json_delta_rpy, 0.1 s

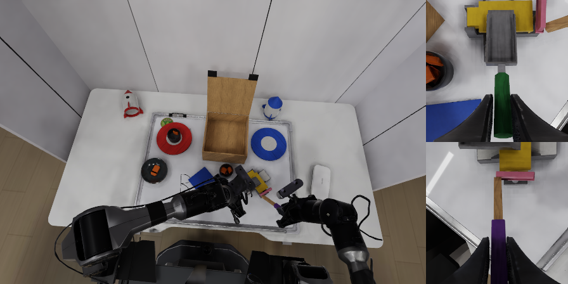R 182 -243 125, 14 30 -94, 62 -77 -16, 12. L 220 -91 110, 24 -32 -92, -78 -62 1, 14. Camera 63 -20 876, 40 2 -92, 9 -100 1

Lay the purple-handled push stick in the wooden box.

{"right": {"position": {"x": 1.9, "y": 1.4, "z": -0.1}, "grip": 0.00}, "left": {"position": {"x": 0.0, "y": 0.0, "z": 0.4}, "grip": 0.00}}
